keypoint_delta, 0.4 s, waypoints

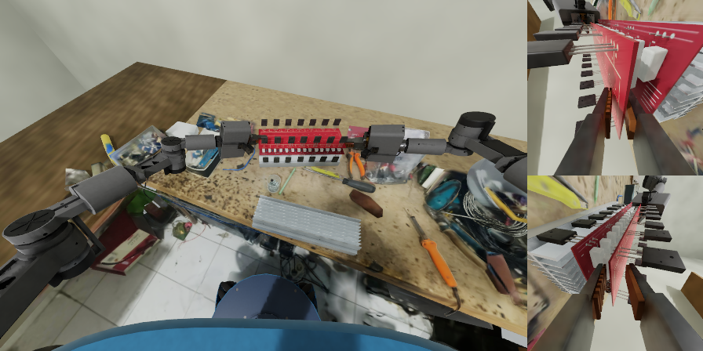R 277 453 442, -90 27 34, -29 -96 0, 18. L -9 453 466, 90 27 33, -29 96 0, 10. Base. Head 0 56. Camera 554, -1 83 56, 100 1 0

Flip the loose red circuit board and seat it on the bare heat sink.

R500500501493484498503518498 L500500500503491500497510500 B500500500 E500500
